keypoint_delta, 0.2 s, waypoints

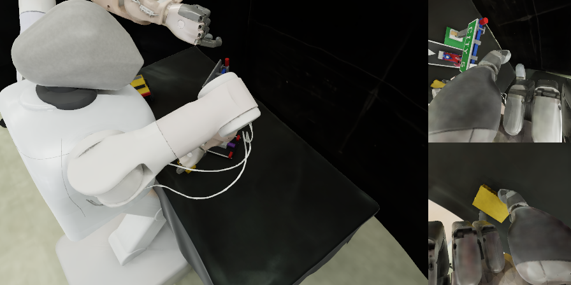R -112 911 609, -26 86 43, 86 0 52, 40, tips -48 -73 200, -46 -123 200, -22 -78 97, -3 -80 91, 16 -85 80. L -4 494 778, 68 52 51, 69 -22 -69, 22, tips -42 81 194, -41 111 194, -25 78 97, -3 80 93, 15 86 83. Camera 950, -1 79 61, 100 1 0

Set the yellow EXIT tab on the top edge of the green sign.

R506500498517501511484499494t500500500 L500500500503499497497501503t500501500i500500500m500500500
